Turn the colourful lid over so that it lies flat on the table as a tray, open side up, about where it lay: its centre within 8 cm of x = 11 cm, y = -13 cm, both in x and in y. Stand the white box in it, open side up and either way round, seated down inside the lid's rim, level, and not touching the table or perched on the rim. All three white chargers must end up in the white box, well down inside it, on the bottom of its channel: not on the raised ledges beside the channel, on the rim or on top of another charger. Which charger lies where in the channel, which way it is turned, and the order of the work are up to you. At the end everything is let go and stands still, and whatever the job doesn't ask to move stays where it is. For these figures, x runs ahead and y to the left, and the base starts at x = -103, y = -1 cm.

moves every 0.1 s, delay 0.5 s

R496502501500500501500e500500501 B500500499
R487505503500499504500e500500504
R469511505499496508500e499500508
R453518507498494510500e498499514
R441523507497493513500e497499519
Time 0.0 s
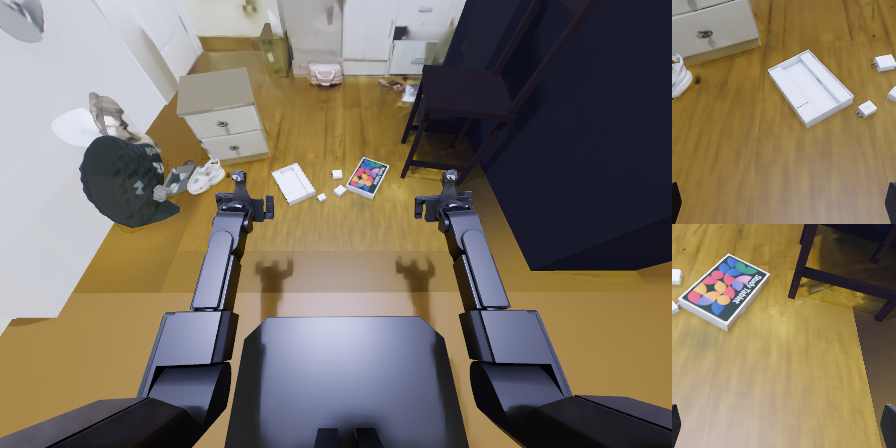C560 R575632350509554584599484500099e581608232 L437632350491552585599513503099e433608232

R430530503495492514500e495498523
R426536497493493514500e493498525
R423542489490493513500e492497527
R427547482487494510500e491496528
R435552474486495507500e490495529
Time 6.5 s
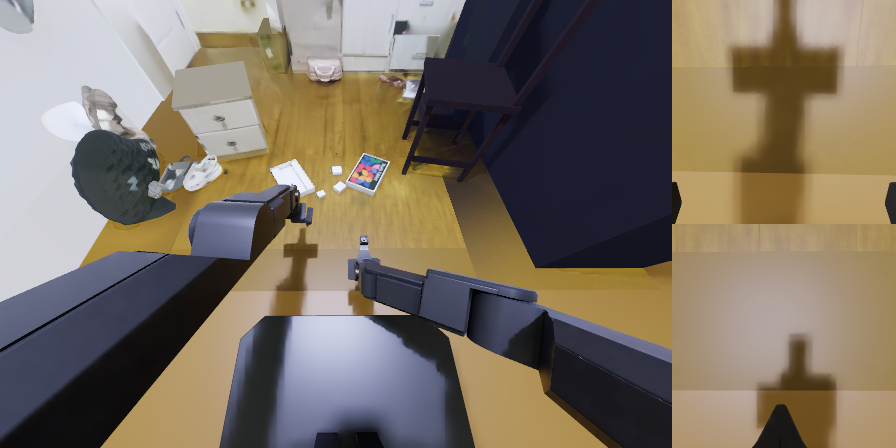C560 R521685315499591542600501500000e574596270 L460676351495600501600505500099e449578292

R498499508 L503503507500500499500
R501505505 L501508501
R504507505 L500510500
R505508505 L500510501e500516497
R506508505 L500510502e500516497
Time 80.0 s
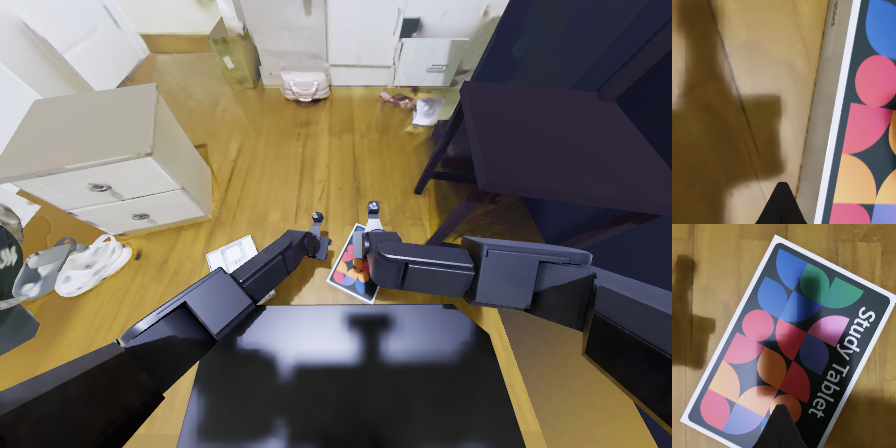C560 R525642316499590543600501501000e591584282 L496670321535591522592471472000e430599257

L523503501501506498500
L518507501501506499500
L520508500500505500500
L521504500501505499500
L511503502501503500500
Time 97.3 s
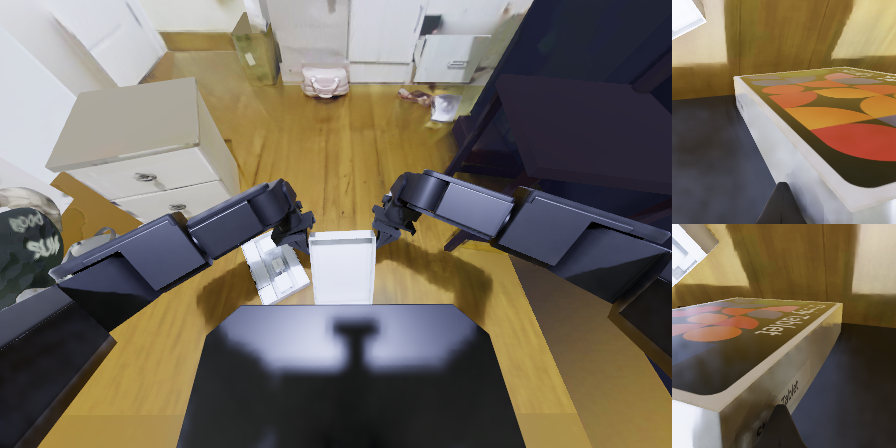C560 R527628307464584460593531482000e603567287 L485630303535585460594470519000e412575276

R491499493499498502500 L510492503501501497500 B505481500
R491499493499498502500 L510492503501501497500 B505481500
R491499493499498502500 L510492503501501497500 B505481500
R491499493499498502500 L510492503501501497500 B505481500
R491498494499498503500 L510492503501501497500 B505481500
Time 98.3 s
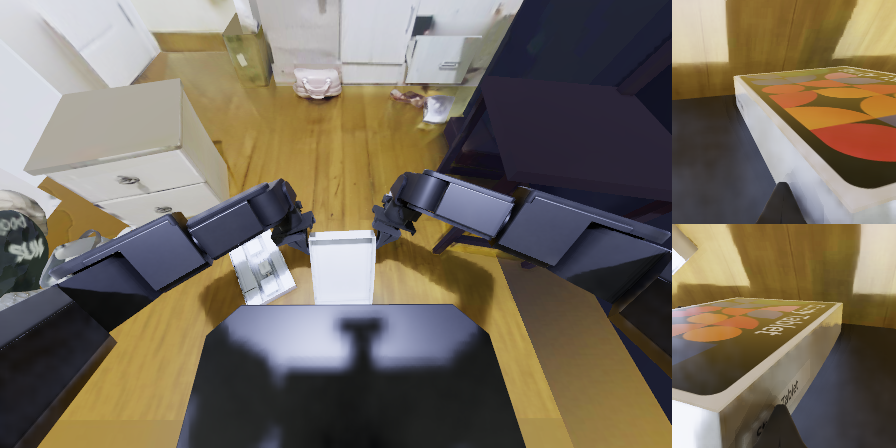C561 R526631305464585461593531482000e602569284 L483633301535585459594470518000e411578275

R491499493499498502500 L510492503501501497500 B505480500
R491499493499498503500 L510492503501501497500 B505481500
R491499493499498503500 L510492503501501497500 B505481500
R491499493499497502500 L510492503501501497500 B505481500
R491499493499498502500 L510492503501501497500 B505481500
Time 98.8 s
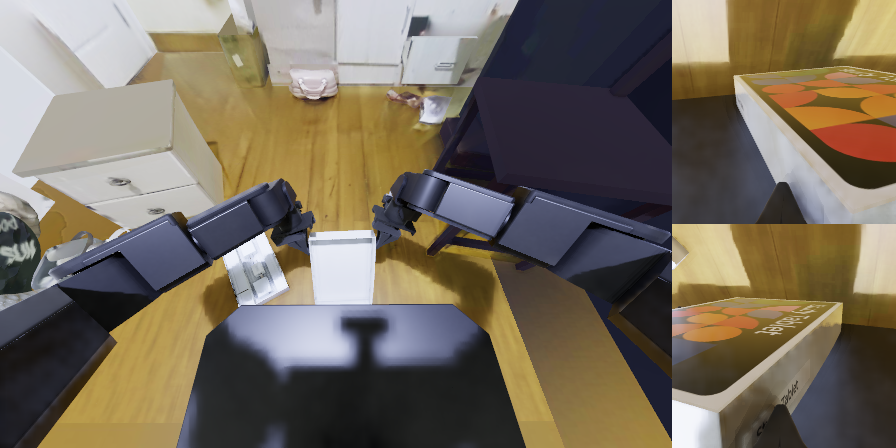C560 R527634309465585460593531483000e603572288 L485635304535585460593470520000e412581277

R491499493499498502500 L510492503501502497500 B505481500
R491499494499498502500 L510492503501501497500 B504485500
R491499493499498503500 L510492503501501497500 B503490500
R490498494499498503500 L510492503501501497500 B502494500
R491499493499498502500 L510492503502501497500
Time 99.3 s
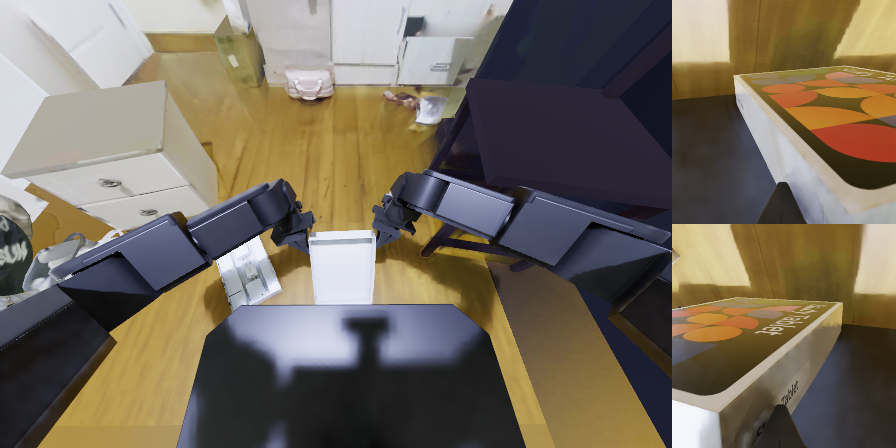C560 R524633308464585461593531482000e600572287 L481635304535585459594470519000e409581277

R491499492499497502500 L510492503502501497500
R491499493499497502500 L510492503501502497500
R491498494499498503500 L510491502501502497500
R491498494499498503500 L510492503501501497500
R491502495499498502500 L510495505501501497500
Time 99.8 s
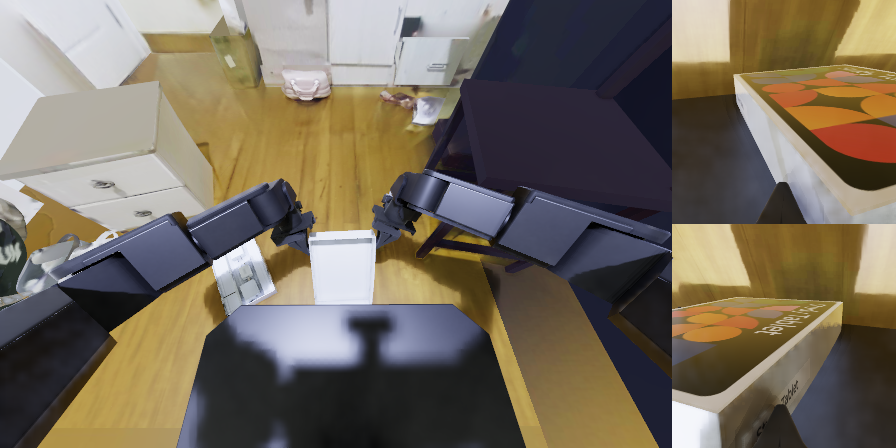C559 R524624309465585460594531483000e600562289 L481625304536584460593470520000e409571276

R492506497499498502500 L510498507501501497500
R492511503499498502500 L511503512501501497500
R493515507 L512507516e509490518
R493516511 L511507520e510486522
R489512513e485497513 L507503526503502500500
R489510519503499502500e487495513 L508502530506500499500
R494508523507499501500 L512502529509501497500
R493507524511500501500 L512500532513501497500e507491513
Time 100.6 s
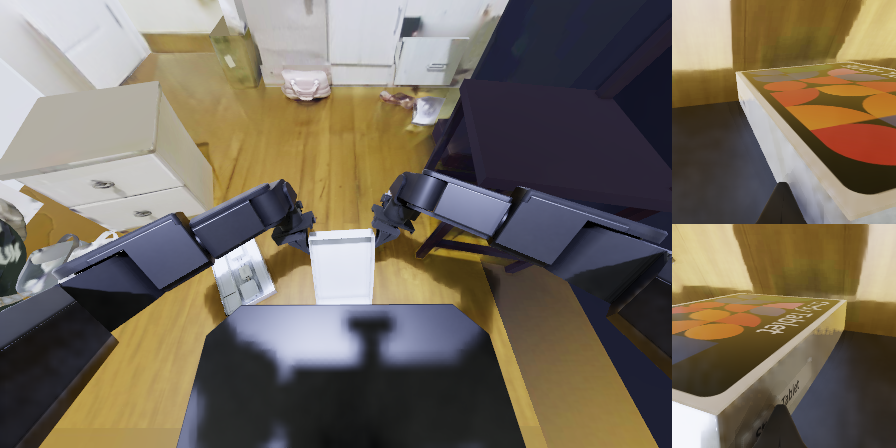C559 R524626311464585460593532485000e599562289 L481628306537584460593469520000e410571277

R492505527515499501500 L510497536516500498500e505491512
R489502526516498502500 L507495535518502499500
R489502524517499502500 L508497531519501498500
R491504522517500502500 L509498528519500497500
R491506517516499503500 L510499525518500497500
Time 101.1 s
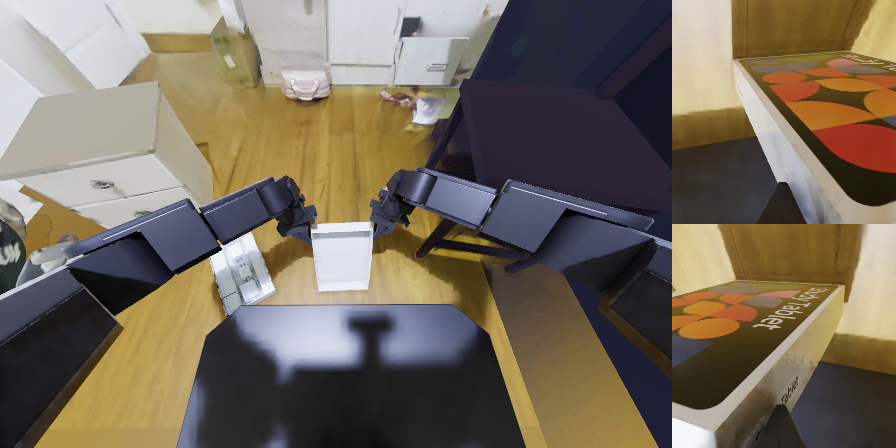C559 R524632321465587466594533488000e595561293 L481633317536587467593468517000e412567283

R491512510514498503500 L509505517516501497500
R492518504512499502500 L510508514514501496500
R492524500511499502500 L510513510513501496500
R491528496509498502500 L509518508512501498500
R491534493507499502500 L510524503509501498500
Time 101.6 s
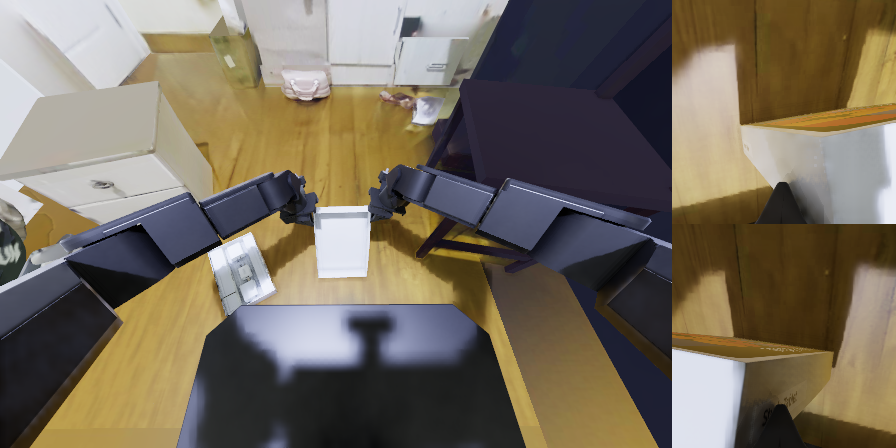C559 R523633337465594497594535500000e595561293 L481635333533594498594467505000e413566284

R491537492506500501500 L511527501508501497500
R491542489504499501500 L512531500507500498500
R490544486503499501500 L512533498505500498500
R491545486503500501500 L514534497505501498500
R489544486503499501500 L513534497505501498500
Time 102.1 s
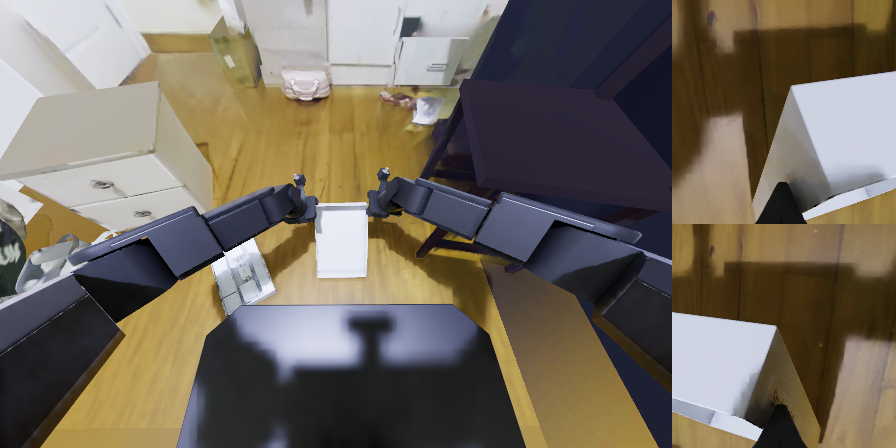C559 R523639345463591521593535510000e594566289 L480642340533592522594467495000e413570280

R489543485501498501500 L514533495504501498500
R489541484500498501500 L514530496503501498500
R489537485500499501500 L515526497502502498500
R489535484500499501500 L514524497502501498500
R488533484 L513522498
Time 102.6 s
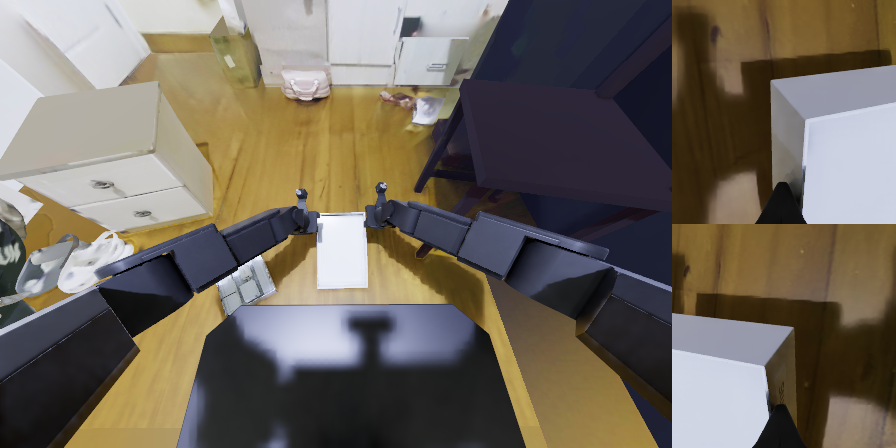C559 R523655347463586534593534514000e589573286 L480658341534588534594468491000e419577277

R488532483499498500500 L513521497501501498500
R488526485 L513515498502502499500
R488520484 L514510498
R493513485 L511503499
R496509486 L507499499
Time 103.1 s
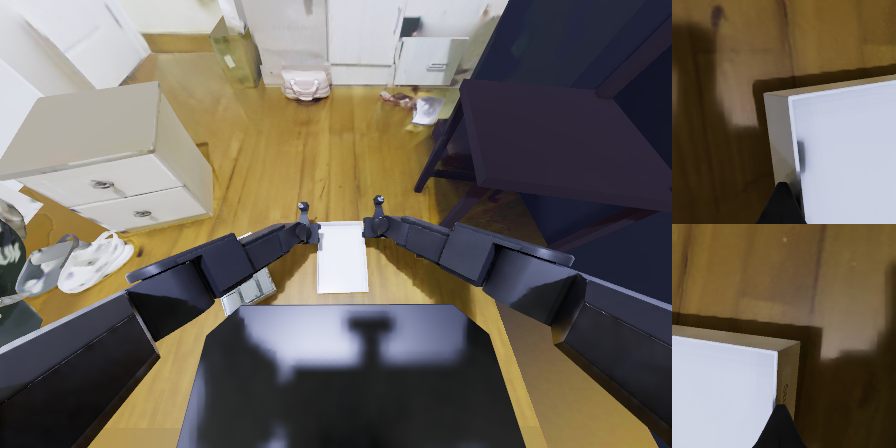C559 R523669347463584539593534516000e581578285 L480672341534585539594468489000e426581277

R501508486 L502497500
R505507486 L499496500
R508507486 L496496500
R510508487 L493496501
R512509487 L491497501
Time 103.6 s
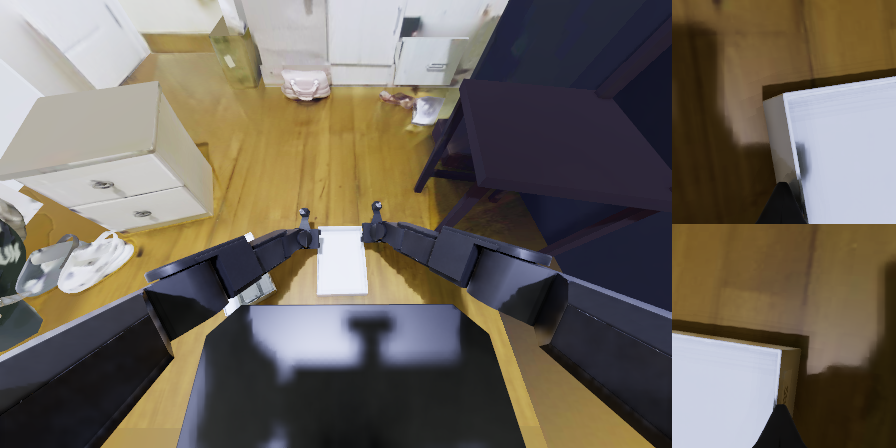C559 R523675346464584540593533516000e575580285 L480678340533585541594469488000e431583277

R515509488 L489498501
R518509488 L487498502
R518510488 L487498501
R517510489 L487499502
R517511489 L487500502
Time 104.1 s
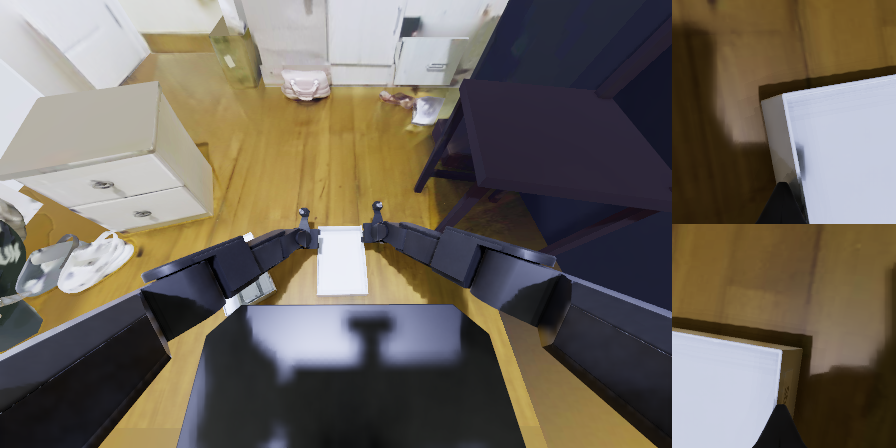C559 R523674346461583540592534518000e577579285 L480678340535584540593467486000e430582277

R517511489498501498500 L487500502
R517511489498502498500 L487500502
R517512489498502498500 L487500502
R516511491498501498500 L487501502
R514507497 L489502501
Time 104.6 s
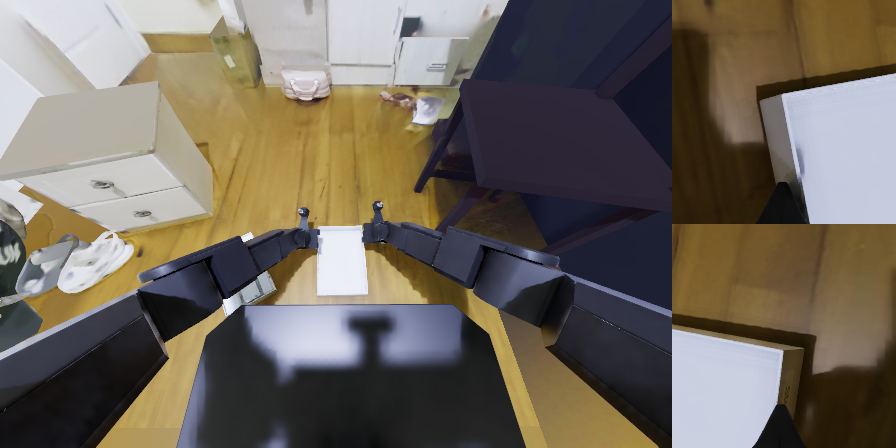C559 R523673346460583539592535519000e578579284 L480677340537584540593466485000e429582277

R510504501 L494502501
R507503501 L497501500
R504502500 L498501500
R502501500
hold
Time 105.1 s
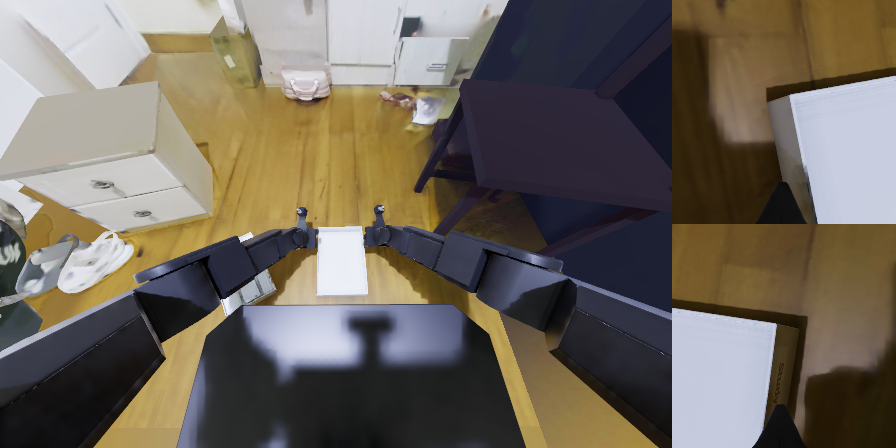C559 R525675343460583538592535519000e579580283 L478677340536584540593467485000e428582277

hold
hold
hold
hold
hold
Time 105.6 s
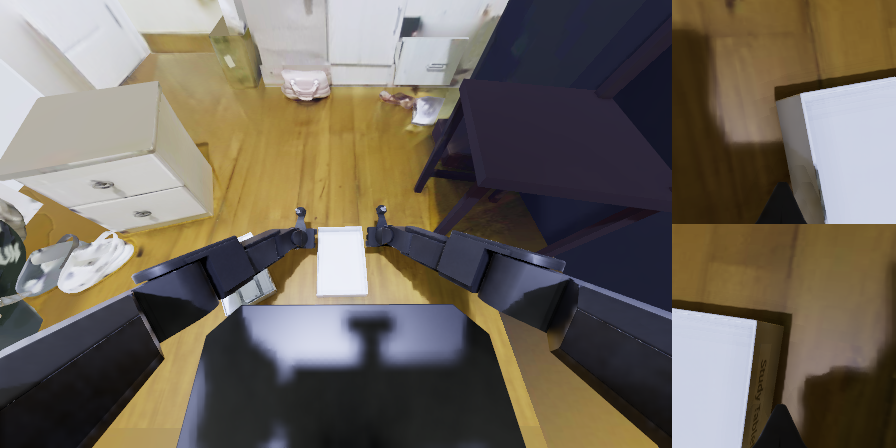C559 R526676343461584538592535518000e580580283 L477677340536584540593467485000e427582276

R500496500 L500496500
R501492499 L499492498
R500481497 L497481497
R497473494 L497474495500500499500
R491464489501500501500 L491470491499498499540
R487461484501500499500 L486471488498497500540
R478463479501499499500 L480480484496496501540
R476466480502499498500 L475489484495494501540
R478472481501499498500 L477494486495494501530
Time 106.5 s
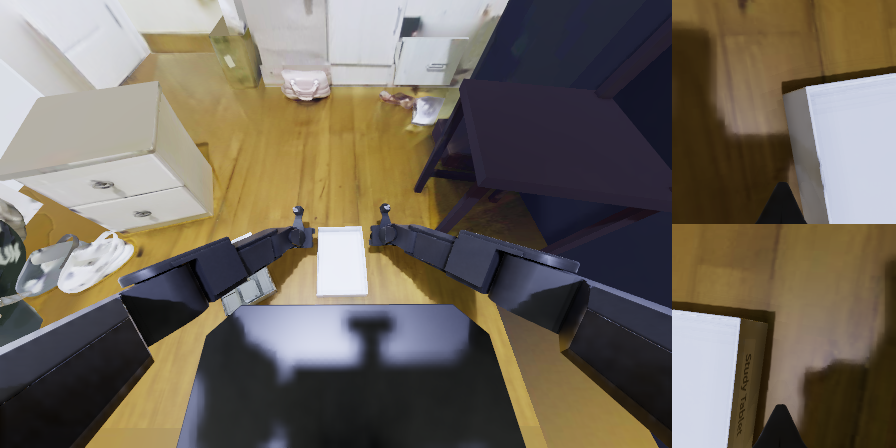C559 R530672343464585538593532517000e585579282 L475673339534585540594468487000e422581274

R481475479500500497500 L474497486495494502517
R485476479501501495500 L471497486495494503505
R483475478501500495500 L469498485494493503500
R481476477501500495500 L468498485494493503500
R481474479501501495500 L469498485494493503500
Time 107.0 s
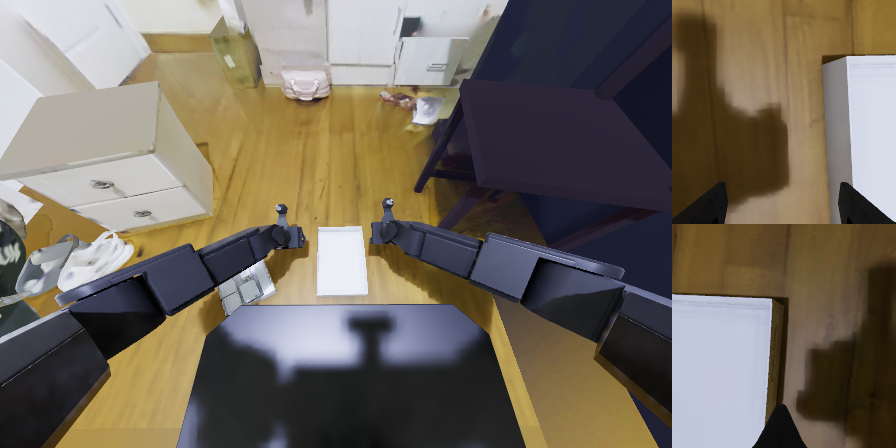C559 R529657336473587540596525512000e595576279 L463664332528589536595470499060e408577267

R478473481501500496500 L469498485494493503500
R473473486502499498500 L468498485494493503500
R472472491503498499500 L468499485494493503500
R476473493503499498500 L468499486494493503500
R480479495503499499500 L468499485494492503500
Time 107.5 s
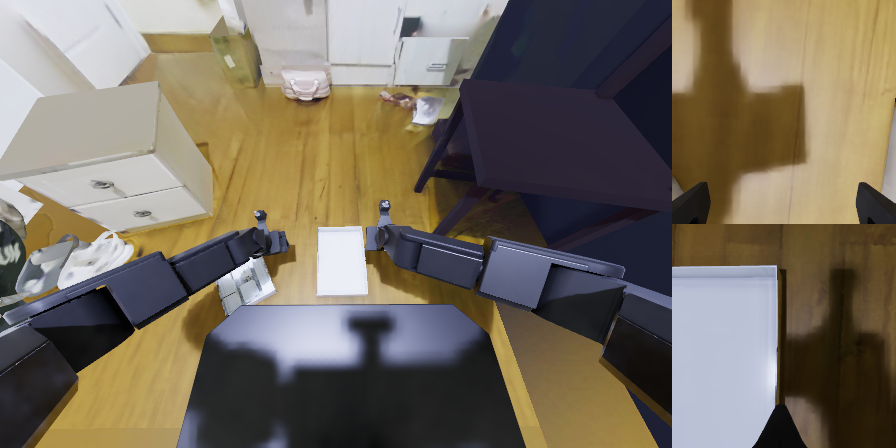C559 R528648326488591541599511505000e595576279 L448663324519594529596476514071e400574261

R479483499503498501500 L467499485494492504500
R483486500502498501500 L467499485494493504500
R486488503502498501500 L467499486494493503500
R486490505503498502500 L466499486494492503500
R487492505503498502500 L465500486494492504500
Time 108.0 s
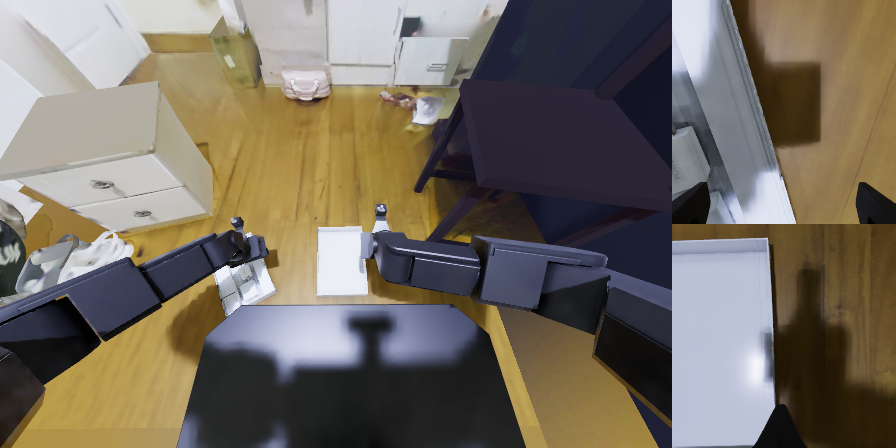C559 R526640317500591540600500500000e590575282 L431662316511598519594483530071e392569256

R487493504502498502500 L478501491496495503500
R487493504502498502500 L480504492497496503500
R487492505502499502500e494505499 L480507491496496502500
R490494504e495505498 L475508490495495503500
R496501498 L475507492496495504500
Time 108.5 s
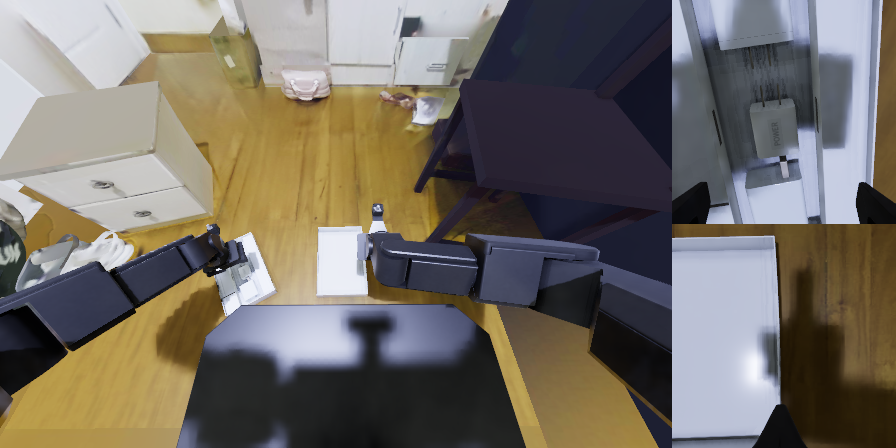C559 R524637316501591540600499500000e588575284 L416661308504600509590492543071e387565252

R500502498 L483508495498496502500
R500502499 L488510496498497501500
R500502499 L488511496498497502500
R500502499 L491511497498498502500
R500502498 L496509497
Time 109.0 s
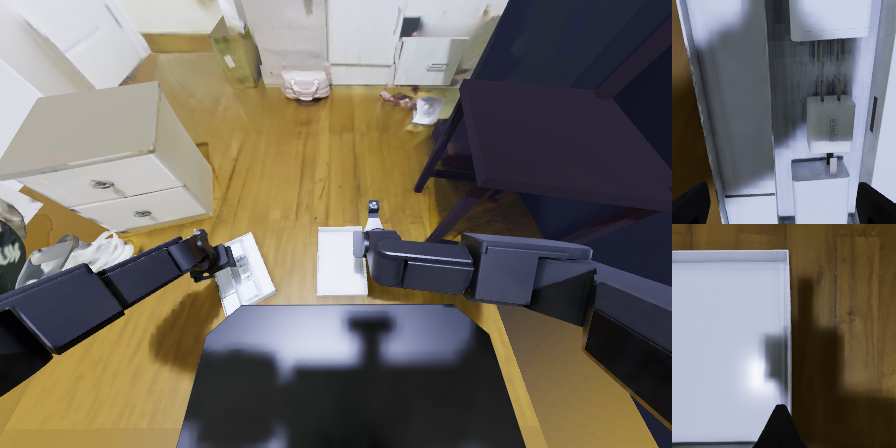C559 R521635317499590543600500502000e587575285 L408662303501600503587498549071e385563251

L499510498
L502512499
Re500506494 L503512498
Re500506494 L505510499
R500504497 L505507499
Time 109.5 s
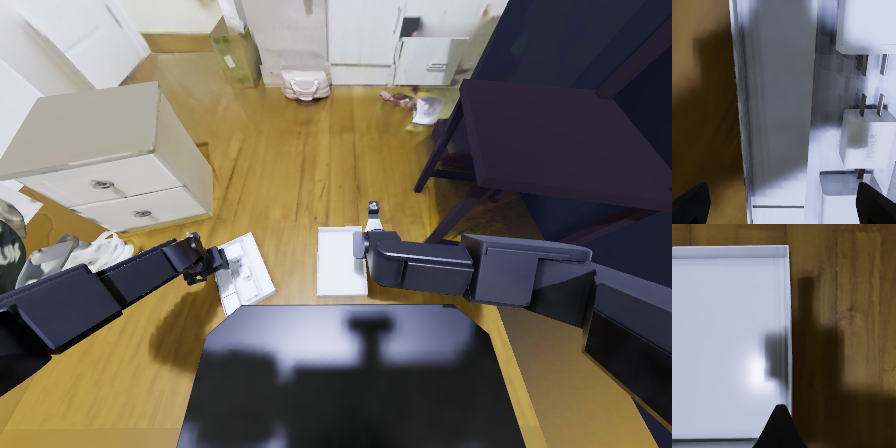C559 R521635317499591542600500502000e587576284 L402664302499600501585501552071e385563251

R502502501 L505507499
R502500502 L505506499
R502501502 L505506499
R502500503 L504505499
L502504499
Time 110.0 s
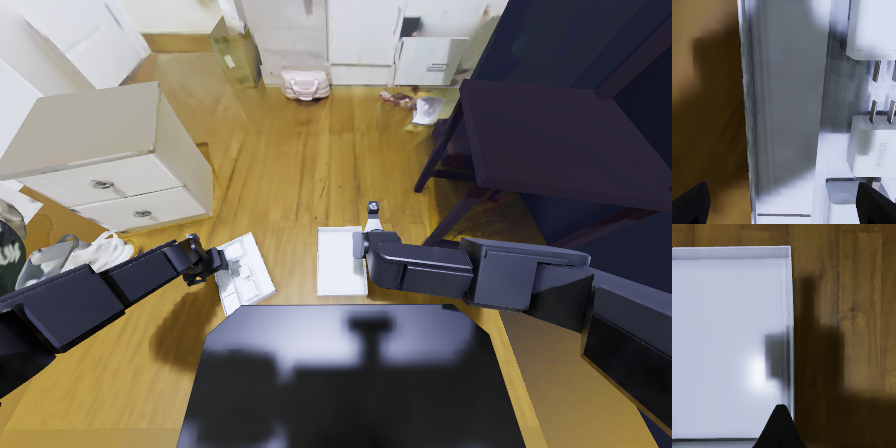C559 R520635316499591542600501502000e587577283 L401666302499600500585501553071e385564251

L500502499
hold
hold
hold
L500504500
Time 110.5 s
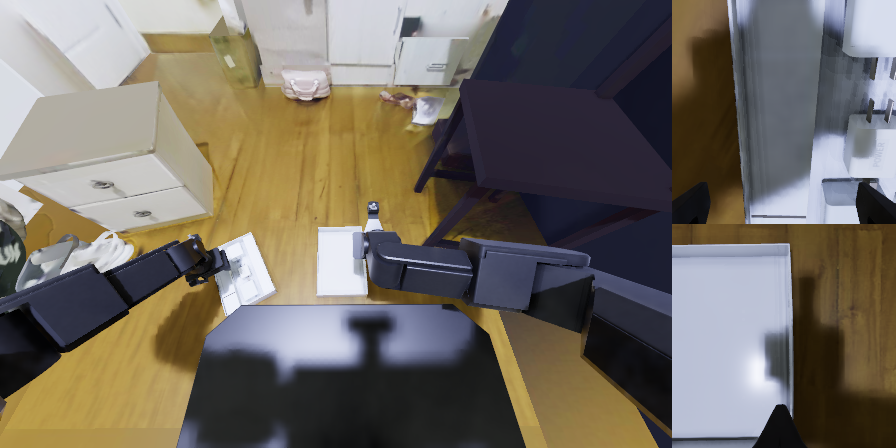C559 R521635316499591542600500502000e587577283 L402667302499600500585501553071e386565251

L500506500
L500511498
L500514497500501500500
L499516496
L498515495
L497515496
L497513496
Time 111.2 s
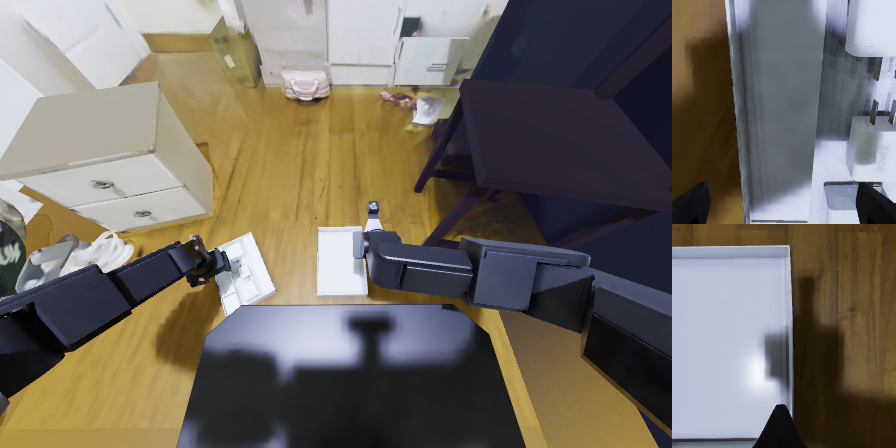C559 R521635316499591542600500502000e587577283 L402668302499600500585501553071e387566252

L498510497
L498508498
L498508498
L499508499
L500508499
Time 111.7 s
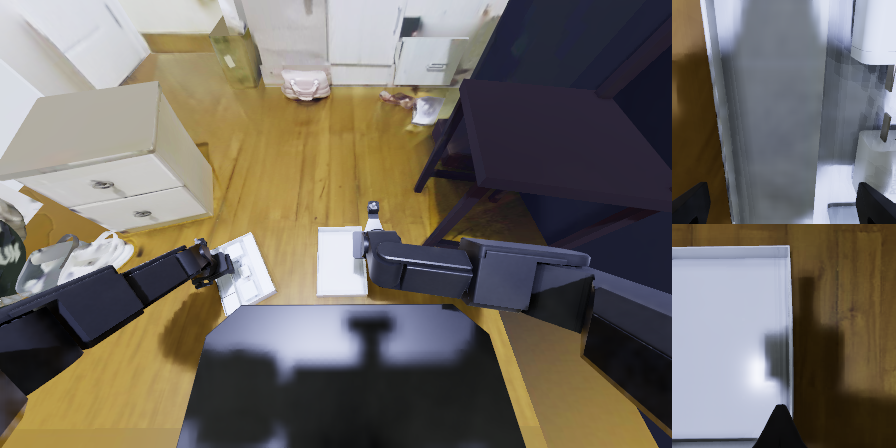C559 R521635317499591542600500502000e587577283 L403674301500600500586500552071e390569253

L499507500
L499504500
L498502500
L499501500500500500463
L499500501500500500463
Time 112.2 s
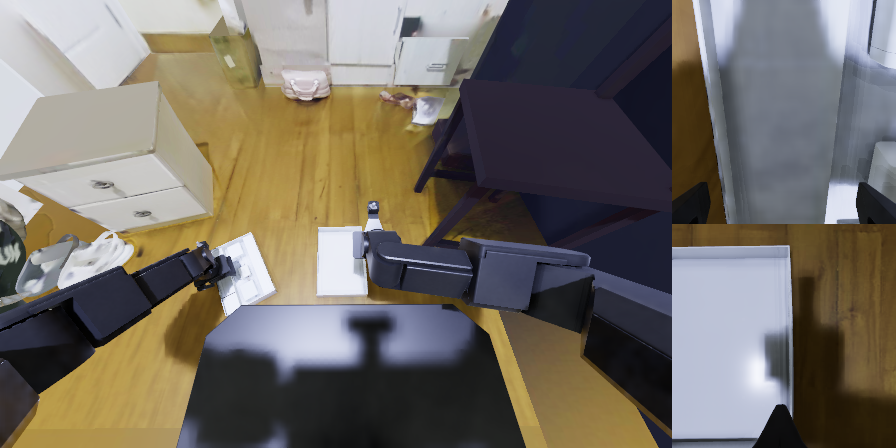C559 R521635317499591542600500502000e587577283 L402678301499600500586501552071e392570254

L499500501500500500475
L499500501500500500489
L500500501500500500489
L499500501500500500489
hold
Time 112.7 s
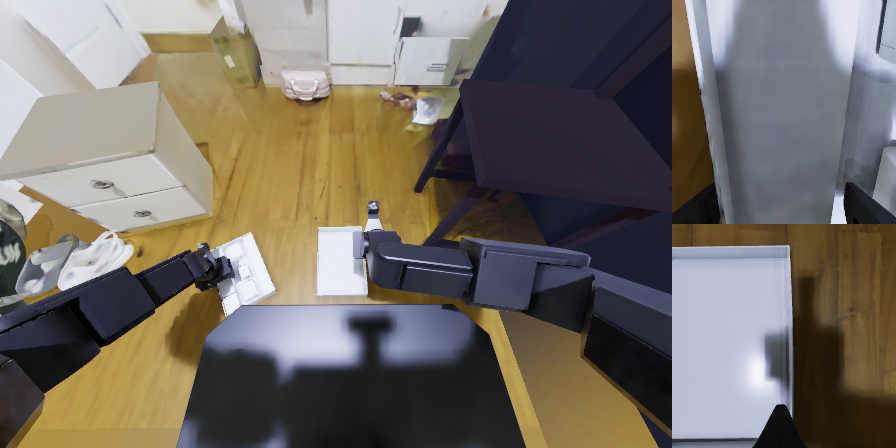C559 R521635317499591542600500502000e587577283 L402679300499600500585501552052e393571254

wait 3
L500498501
L499496501
L500488501
L501481501
L500470503
L498464503
L506464504502502499490
L513466505502503499490
L527473508501505498490
L534478511501507499490
